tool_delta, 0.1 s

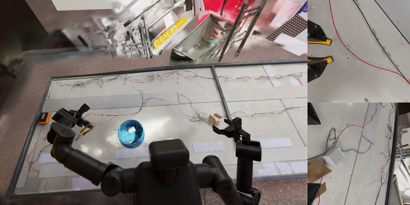R 484 1068 411, -34 62 71, 91 2 42, 103. L -512 1180 425, 21 97 10, 76 -10 -64, 35. Camera 1229, 1 88 48, 100 -1 0

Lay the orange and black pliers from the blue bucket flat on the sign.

L496500514500500500465
